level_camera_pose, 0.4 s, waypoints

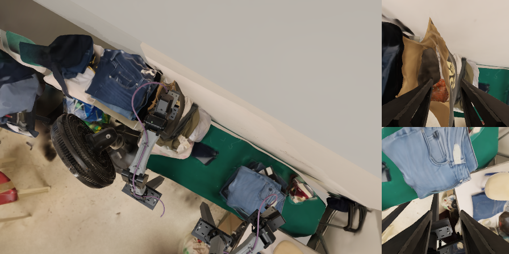R 338 1324 -297, 16 99 0, 69 -11 -72, 44. L -98 1234 267, 17 84 52, 91 7 -40, 44. Camera 1698, 0 99 12, 100 0 0
R585831176516599500569489428044 L476808317517584552591507460044

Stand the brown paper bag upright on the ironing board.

R585831176516599500569489428045 L477813318518583553591507458043
